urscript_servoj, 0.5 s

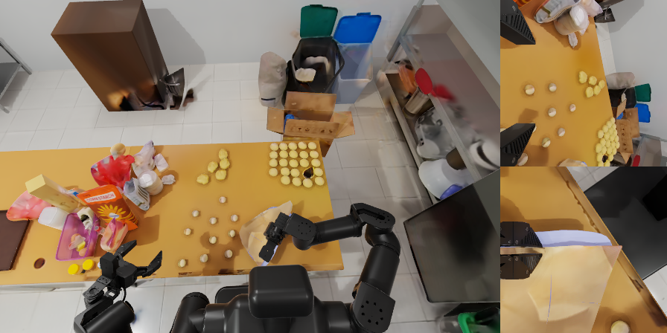R joints -78 -39 99 -134 14 41 83, 298 -41 74, 0 0 -100, 54 84 0, 9. L joints 37 25 82 -148 26 66 -75, 262 445 261, 75 -31 -58, -39 -92 0, 108. Camera 53 54 1228, 49 0 -87, -4 -100 -2
servoj([-1.3610, -0.6879, 1.7242, -2.3338, 0.2381, 0.7148, 1.4541]) # right
rq_move(234) # right
servoj([0.6393, 0.4291, 1.4262, -2.5756, 0.4532, 1.1433, -1.3006]) # left
rq_move(0) # left

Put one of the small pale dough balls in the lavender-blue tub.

servoj([-1.4542, -0.6866, 1.5927, -2.3897, 0.1342, 0.7500, 1.5762]) # right
rq_move(255) # right
servoj([0.7427, 0.6747, 1.3144, -2.5685, 0.3977, 1.0727, -1.3224]) # left
rq_move(43) # left
